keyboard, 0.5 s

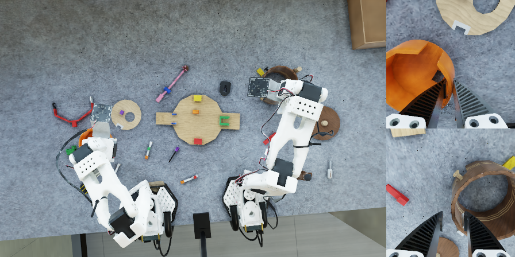R 192 619 74, 1 100 0, 10 0 99, 18. L -191 653 -39, 1 100 2, 99 -1 -14, 4. Camera 696, -1 100 1, 100 1 0

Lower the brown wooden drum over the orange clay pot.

R> x1 L> d33 r13 w47 q40 l1 x4
